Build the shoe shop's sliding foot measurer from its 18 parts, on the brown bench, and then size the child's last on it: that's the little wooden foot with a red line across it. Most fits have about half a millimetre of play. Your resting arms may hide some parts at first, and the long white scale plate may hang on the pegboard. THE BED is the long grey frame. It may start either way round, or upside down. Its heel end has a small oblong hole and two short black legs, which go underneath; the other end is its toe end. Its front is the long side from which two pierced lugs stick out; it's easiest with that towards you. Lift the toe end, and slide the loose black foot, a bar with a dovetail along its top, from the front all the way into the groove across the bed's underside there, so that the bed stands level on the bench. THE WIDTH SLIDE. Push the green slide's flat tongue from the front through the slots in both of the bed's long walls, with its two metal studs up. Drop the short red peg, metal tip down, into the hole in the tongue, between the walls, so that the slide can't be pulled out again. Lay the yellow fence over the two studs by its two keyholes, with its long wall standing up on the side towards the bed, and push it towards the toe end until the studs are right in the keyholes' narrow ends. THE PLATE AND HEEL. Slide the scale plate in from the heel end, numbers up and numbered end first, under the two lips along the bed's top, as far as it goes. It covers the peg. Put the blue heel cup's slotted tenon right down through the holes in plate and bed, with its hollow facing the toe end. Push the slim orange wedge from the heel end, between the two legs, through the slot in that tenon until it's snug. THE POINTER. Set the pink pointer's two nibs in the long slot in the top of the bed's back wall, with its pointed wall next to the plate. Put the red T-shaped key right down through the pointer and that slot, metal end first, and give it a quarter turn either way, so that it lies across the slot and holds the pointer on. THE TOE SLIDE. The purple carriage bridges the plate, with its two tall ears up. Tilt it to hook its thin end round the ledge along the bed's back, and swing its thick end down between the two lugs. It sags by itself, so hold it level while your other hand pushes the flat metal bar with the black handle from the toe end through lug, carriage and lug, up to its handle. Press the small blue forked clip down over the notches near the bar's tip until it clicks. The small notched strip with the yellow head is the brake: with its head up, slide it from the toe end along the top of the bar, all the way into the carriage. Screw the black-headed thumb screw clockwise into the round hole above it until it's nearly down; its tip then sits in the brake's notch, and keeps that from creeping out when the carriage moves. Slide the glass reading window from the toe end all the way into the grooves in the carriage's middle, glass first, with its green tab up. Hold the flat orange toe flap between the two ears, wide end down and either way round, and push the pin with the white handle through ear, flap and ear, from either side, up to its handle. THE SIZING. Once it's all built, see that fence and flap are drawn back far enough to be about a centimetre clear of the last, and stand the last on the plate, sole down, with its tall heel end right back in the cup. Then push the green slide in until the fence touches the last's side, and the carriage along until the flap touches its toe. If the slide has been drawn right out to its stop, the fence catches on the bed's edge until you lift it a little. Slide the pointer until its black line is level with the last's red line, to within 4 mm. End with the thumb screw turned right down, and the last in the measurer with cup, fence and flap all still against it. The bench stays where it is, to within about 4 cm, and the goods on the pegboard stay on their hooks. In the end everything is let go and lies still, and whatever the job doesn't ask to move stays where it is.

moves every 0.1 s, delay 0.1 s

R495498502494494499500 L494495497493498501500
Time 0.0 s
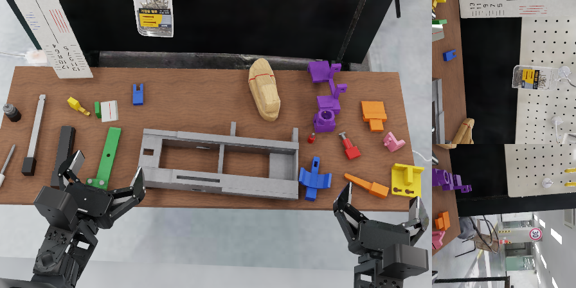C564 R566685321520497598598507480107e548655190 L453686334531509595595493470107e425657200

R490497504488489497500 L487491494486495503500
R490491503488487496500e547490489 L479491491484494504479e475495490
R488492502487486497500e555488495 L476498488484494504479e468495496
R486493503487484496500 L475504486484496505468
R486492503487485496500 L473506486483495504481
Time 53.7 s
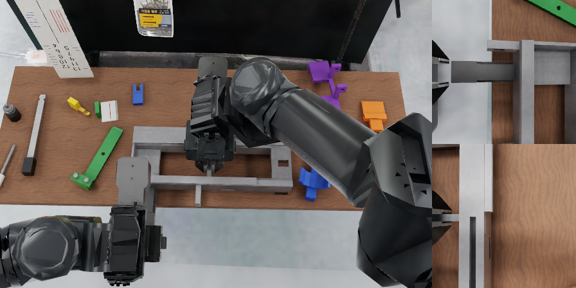C564 R492702333498600500600502498008e541613280 L465706300500596528600501497012e387631258

hold
hold
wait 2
L500501506
L500500513
L500499519
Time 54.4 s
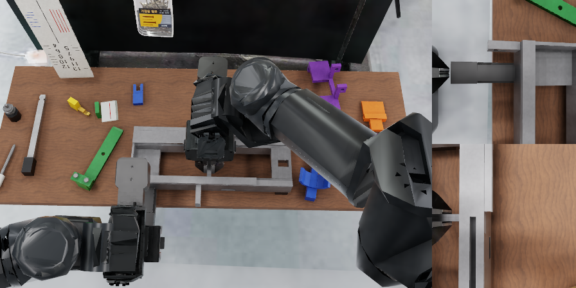C564 R492702333498600500600502498008e541613280 L465707300500596527600501497000e387631258

L500498520
L500498513
L500498512
L501499512e503493510
L500498514e503493511
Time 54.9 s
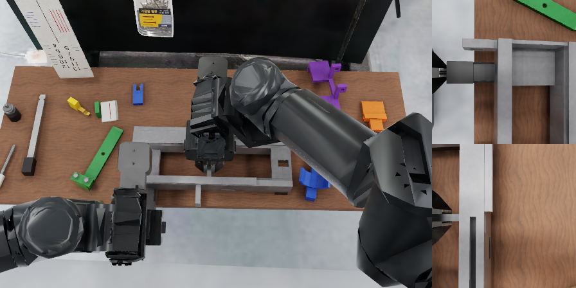C564 R492702333498600500600502498008e541613280 L465707306500596527600501497000e389630261

L499498509
L500499507
L500500507
L500499509
L500499508
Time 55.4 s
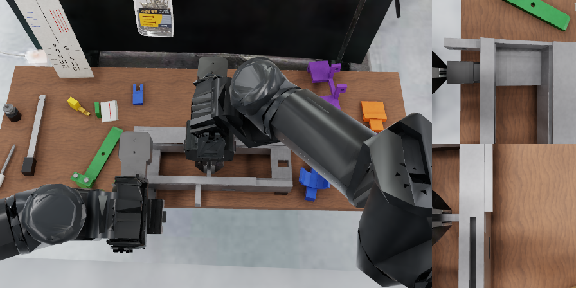C564 R492702333498600500600502498008e541613280 L465707311500596527600501497000e391628264

L500499508
L500499505
L500498503
L501498502
L501498502
L500498502
L500498502
L500498502
L500498503
L500498503
L500499502
L500499502
L500499502
L500499502
L501488494
R499501500 L501478485
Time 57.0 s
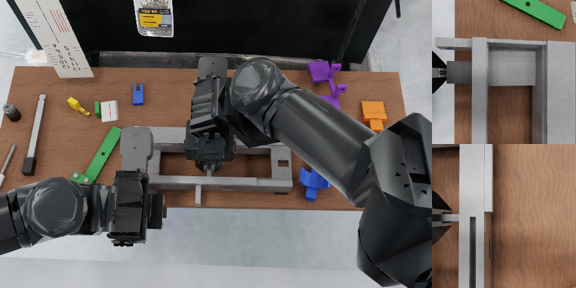C564 R492702333498600500600502498008e541613280 L465706312500596527600501497000e391627264

L504475477503502499500
L505476473506504498500
R502501501 L505486479503504498500
R502501501 L491491491506506498516
R502501501 L477490499512508498516
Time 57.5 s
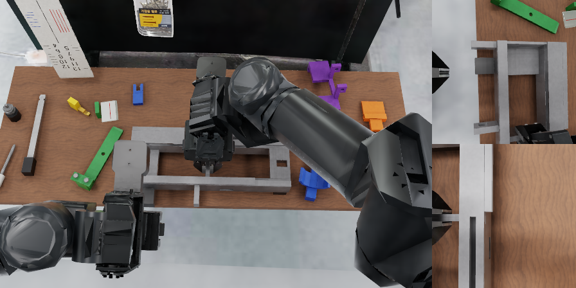C564 R492702333497600500600503498008e541613280 L466695304504593535600499492001e384625260

R502501501 L468493501512508499529
R502501501 L467496504510508499519
R502501501 L473498504507506499511
R502501501 L472499506507506499518
R502501501 L470500508509507498517
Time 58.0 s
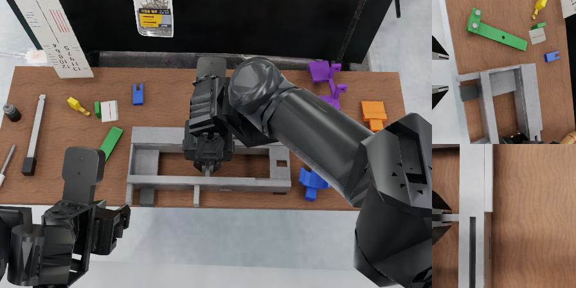C564 R492702333497600500600503498008e540613280 L452690309514584553598497478034e370615250

R502500501 L469501507508505499511
L472503507508505499513
L475504509508506499511
L475506507506504500507
L483505504504502500500
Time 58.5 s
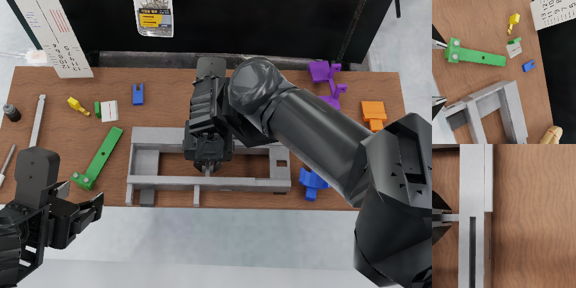C564 R492703333497600500600503498008e540613280 L439689316524572564594498467057e363608241

L489508504503502499500
L493510505503502499500
L492511504502502500500
L495509503501502500500
L496508503501501500500
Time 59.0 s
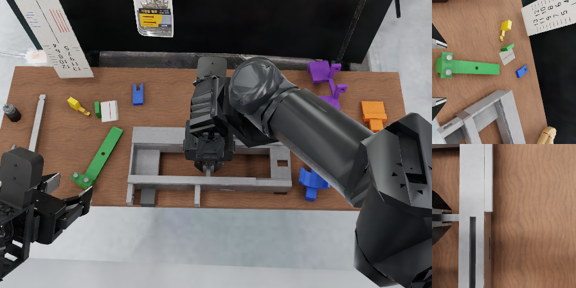C564 R492703333498600500600502498008e540613280 L434692320528567568593500462057e362607239

L497507502502501499500
L497508502
L496508501501501500500
L498506501
L499505498
